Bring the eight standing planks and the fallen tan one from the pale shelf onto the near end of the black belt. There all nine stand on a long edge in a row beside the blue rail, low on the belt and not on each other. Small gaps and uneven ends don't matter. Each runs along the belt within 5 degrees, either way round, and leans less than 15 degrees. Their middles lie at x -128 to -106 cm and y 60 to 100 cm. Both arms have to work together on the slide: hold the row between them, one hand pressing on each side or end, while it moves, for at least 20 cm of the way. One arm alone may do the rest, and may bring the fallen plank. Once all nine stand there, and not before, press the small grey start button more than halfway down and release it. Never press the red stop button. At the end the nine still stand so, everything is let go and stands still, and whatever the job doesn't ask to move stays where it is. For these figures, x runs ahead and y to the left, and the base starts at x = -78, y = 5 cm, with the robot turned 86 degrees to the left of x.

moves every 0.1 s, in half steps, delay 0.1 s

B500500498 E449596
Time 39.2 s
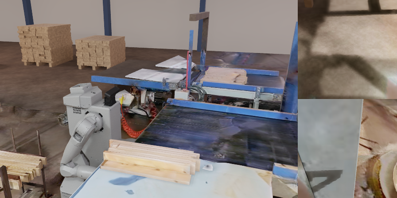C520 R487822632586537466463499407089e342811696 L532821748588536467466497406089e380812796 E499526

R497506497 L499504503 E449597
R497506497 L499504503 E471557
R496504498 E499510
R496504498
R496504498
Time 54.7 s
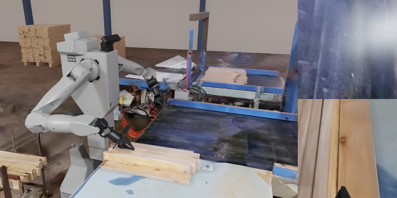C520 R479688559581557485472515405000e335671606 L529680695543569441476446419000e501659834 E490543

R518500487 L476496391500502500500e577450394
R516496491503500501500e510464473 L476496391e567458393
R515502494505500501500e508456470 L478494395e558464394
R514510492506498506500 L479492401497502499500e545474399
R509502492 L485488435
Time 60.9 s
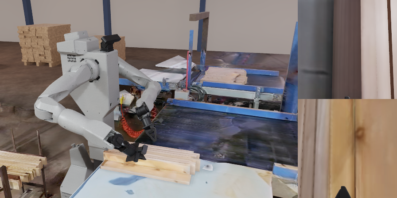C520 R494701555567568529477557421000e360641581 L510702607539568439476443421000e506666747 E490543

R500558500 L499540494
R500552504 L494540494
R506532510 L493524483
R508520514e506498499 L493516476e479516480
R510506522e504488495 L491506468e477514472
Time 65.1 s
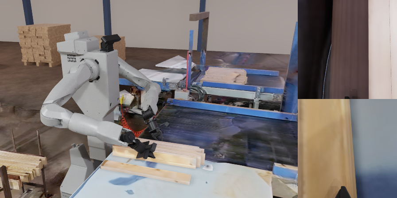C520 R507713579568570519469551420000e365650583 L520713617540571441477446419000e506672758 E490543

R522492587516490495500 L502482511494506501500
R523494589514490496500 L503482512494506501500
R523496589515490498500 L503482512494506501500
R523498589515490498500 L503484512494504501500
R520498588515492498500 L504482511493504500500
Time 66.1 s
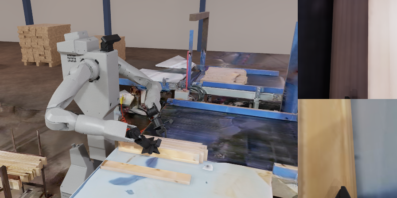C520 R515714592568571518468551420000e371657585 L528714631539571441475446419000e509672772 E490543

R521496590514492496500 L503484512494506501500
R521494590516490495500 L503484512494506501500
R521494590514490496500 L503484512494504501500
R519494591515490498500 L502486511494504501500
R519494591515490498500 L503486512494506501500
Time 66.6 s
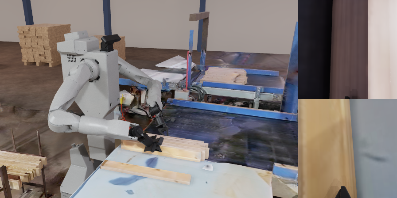C520 R518715598568571517467551421000e374661586 L532714637539571441475446419000e510672778 E490543

R521494590516490495500 L503486512494506501500
R520494593516490495500 L501486513494506501500
R519492591514490496500 L501488513494504501500e494506525
R519492591515490498500 L501488513494506501500e494506525
R519492591514490496500 L498490513494506501500
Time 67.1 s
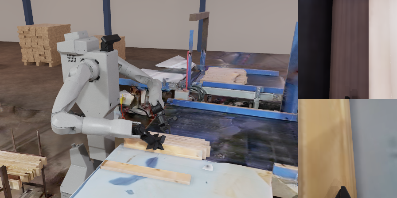C520 R522715605568571517466551421000e377665588 L536714644538570440474446420000e510671785 E490543

R520492593516490495500 L499490514494506501500
R520492593516490495500 L502490515497504502500
R520492593515488498500 L502490515497504502500
R520490593514488496500 L501490513495506503500
R520490593514490496500 L501490513494506501500
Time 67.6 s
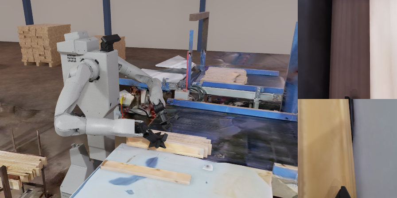C520 R526716612569571516466551421000e381669591 L539714650538570440473446420000e509671791 E490543

R519490594516490495500 L502490515494504501500e491504524
R520490595516488495500 L500492516497504502500e490506522
R519488594516488495500 L500494516497504502500
R522486592514490496500 L499494514497506502500
R516484581514490496500 L495492503495506503500
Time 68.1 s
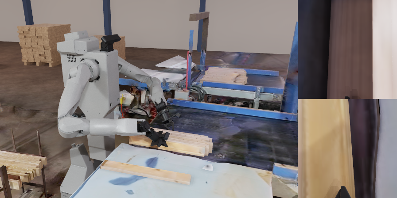C520 R529717619568571516465551421000e384673593 L543714657538570439473446421000e508671797 E490543

R515484580516490495500 L493492504495504503500
R514484578516488495500 L492492502495504503500
R515484580516490495500 L492492502497506502500
R512484574516490495500 L490492499497506502500
R511484573514490496500 L491490496497504502500e491508505
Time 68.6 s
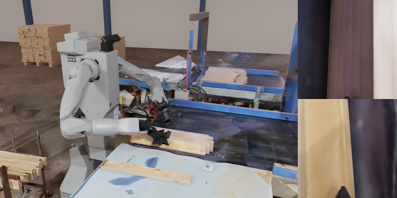C520 R531717622568571516465551422000e387675594 L545714660537570439473445421000e508671801 E490543

R511484573513488495500 L489490497497504502500e490508506
R513484576513488495500 L488494500497504502500
R513484576516490495500 L490492499494506501500
R511484573516490495500 L490490494494506501500
R508484568516488495500 L485490490495506503500
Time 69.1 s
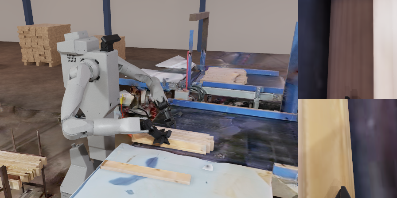C520 R532717625569571516465551422000e388676596 L547714663537570439472445421000e507672803 E490543

R505484562514488496500 L483490487497504502500
R505484562514488496500 L482490485497504502500
R505484562514488496500 L482490485497504502500
R505484562514488496500 L482490485497504502500
R504484561514488496500 L483490487497504502500
R504484561514490496500 L485490486497504502500
R504484561514490496500 L485490486497504502500
R508484568514488496500 L486490492497504502500
R512484574514488496500 L490490499497504502500
R517484583515490494500 L495490508497504502500
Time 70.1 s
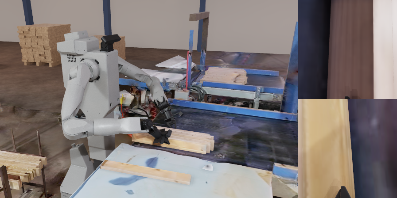C520 R533717625568571516464551422000e389677596 L547714663537570439472446421000e507671804 E490543

R519484591515490494500 L500492516497504502500
R520484593516488495500 L503490517495504503500
R521484594514488496500 L503490517495504503500
R521482594514488496500 L501492518497504502500e487506522
R521484594516488495500 L501492518e486508520
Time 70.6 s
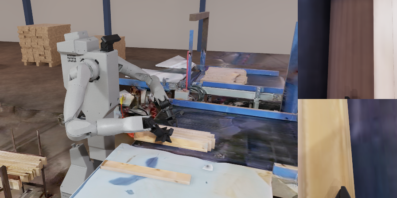C520 R536717632568571515464551422000e394680599 L551714670537570439472446421000e506670809 E490543

R520482593516488495500 L500494516497504502500
R519482591513490495500 L499492514497506502500
R519482591513490495500 L502490515497504502500
R521482594516488495500 L503490517497504502500
R519482594516488495500e528526532 L503490517494504501500
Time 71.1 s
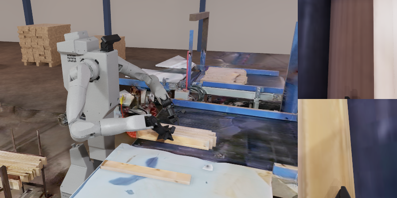C520 R540717639569571515464551422000e398683603 L554714677537570439472446421000e504670815 E490543

R520482593514488496500e527524533 L503490517494504501500e486504520
R520482593515488494500 L503490517e485506518
R519482591516488495500 L500494516
R518482589514488496500 L499490514497504502500
R519482591514490496500 L502488515
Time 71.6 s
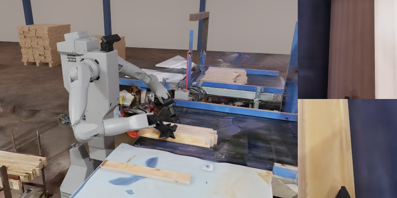C520 R543717645569571516464552422000e402687607 L558714683537570438472445421000e502670820 E490543

R519482594513488495500 L503488517
R519482594513488495500 L504488514497504502500e489504516
R519482591514488496500 L504490514495504503500e486506515
R519482591514490496500 L501494513495504503500
R519480591514490496500 L501490513494504501500
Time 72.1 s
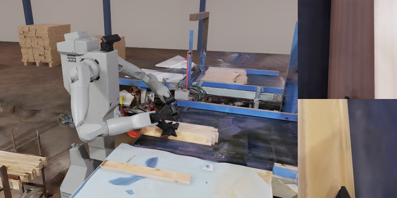C520 R547717652569571515464552422000e407689611 L561714691536570439472446421000e500670824 E490543

R518480592513488495500 L504490514496504500500
R519480591513488495500 L504488514494504501500
R519480591514488496500 L504488514495504503500e489502513
R519480591516488495500 L504490514495504503500e487504513
R518480592513490495500 L503494512497504502500
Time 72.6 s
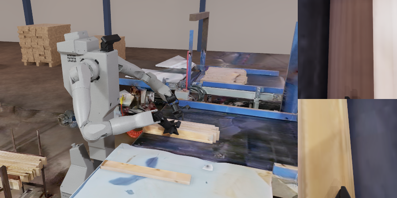C520 R551717659569571515464552422000e412691614 L565714697536570439471446421000e499668829 E490543

R517480590513490495500e530500519 L503492512496504500500
R518480592514488496500e534498517 L504490514496504500500
R518480592514488496500 L504490514495504503500
R518480592514488496500 L504490514495504503500
R518480592513488495500 L505490513495504503500e488502512
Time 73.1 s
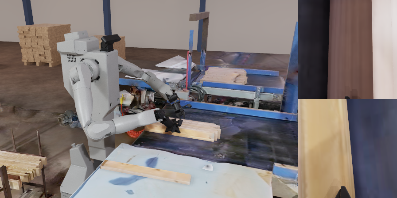C520 R554717665569571515463552423000e417691617 L568714703536570439471446421000e497667832 E490543

R516480593513488495500 L505490513495504503500e488502512
R516480593513488495500 L501494513495504503500
R515480591512488497500 L503492512494504501500
R516480593512488497500e534496522 L505490516496504500500
R517480595514488496500e534494522 L506490515
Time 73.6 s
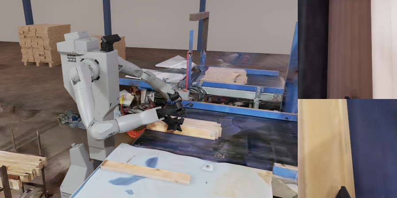C520 R558717672569571515463552423000e421692622 L572714710536570439470446421000e495667836 E490543

R511478582513488495500 L499490503495504503500
R509480578513490495500 L497490499495504503500
R508480577511488496500 L495490499495504503500e492504502
R510480580512488497500 L497490502495504503500e491504505
R506480573512488497500 L492496495495502503500
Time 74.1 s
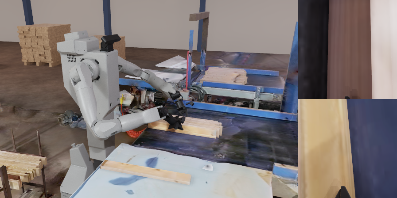C520 R561717677569571515463552423000e426692623 L575714715536571439470446421000e494666838 E490543

R504480572513488495500e519490505 L493492492494502501500
R505480571513488495500e521488504 L493490492494504501500
R507478575511488496500 L495490496494504501500
R507478575512488497500 L493490497495504503500
R504480572512488497500 L491492493495504503500
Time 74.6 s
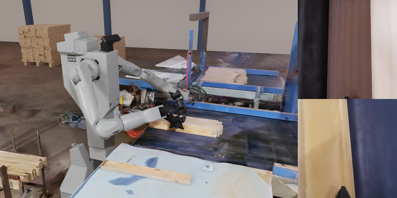C520 R562717679569571515463552423000e428691623 L576714717536570439470446421000e493666839 E490543

R501480569513488495500 L491490489495504503500
R500480563511488496500 L488490484495504503500
R499480561511488496500e512494504 L488490484495504503500
R499480561511488496500 L488492484495504503500
R499480561514488496500 L487492482495504503500
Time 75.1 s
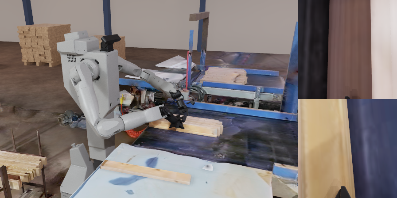C520 R563717680569571515463552423000e429690624 L577714719536570439470447421000e493665840 E490543

R499480561514490496500 L487492482495504503500
R497480562514490496500 L487490482495504503500
R497480562513488495500 L487490482495504503500
R502480566511488496500 L490492487495504503500
R506480573511488496500 L492492495495504503500
R511480584513488495500 L498492504495504503500
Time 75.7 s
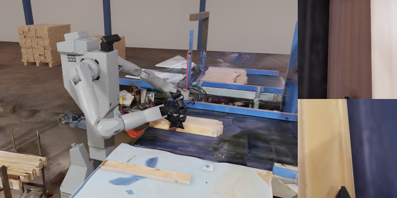C520 R563717681569571515463552423000e430690624 L577714719536570439470447421000e493665840 E490543

R514480590513490495500 L504492511495504503500
R513480592511490496500 L505490513494504501500
R513480592512488497500e533492524 L505490513494504501500
R513480592512488497500e535490523 L504490511495504503500
R514478590512488497500 L503490510495504503500
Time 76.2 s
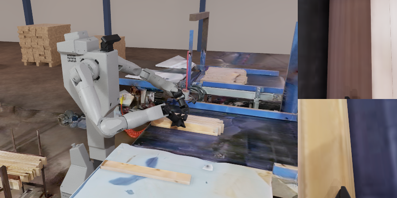C520 R567717687569571515463553424000e434690628 L580714726536570438470446421000e492663843 E490543

R515478589511490496500 L503490510495504503500
R512480591511488496500 L504492511495504503500
R513480592511488496500 L504492511497504502500
R512480591511488496500 L504492511497504502500
R513480592511490496500e532490527 L504492511497504502500e496498505
